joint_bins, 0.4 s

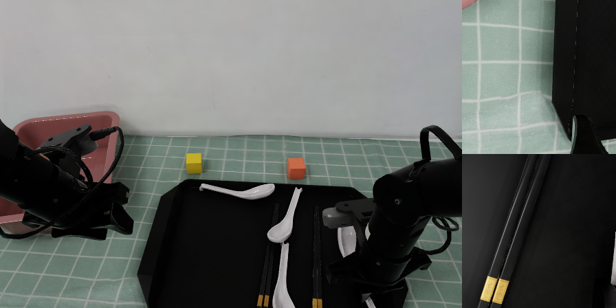R joints 24 106 -51 0 40 17, 259 -174 26, -1 -1 -100, 14 -99 1, 11. L joints -3 82 -54 -25 51 8, 294 197 147, 22 -37 -90, -4 -93 37, 36. Camera 8 30 529, 75 0 -66, -1 -100 -1

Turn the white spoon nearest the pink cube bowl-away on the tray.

129 128 127 127 128 130 61 128 128 128 128 128 128 92
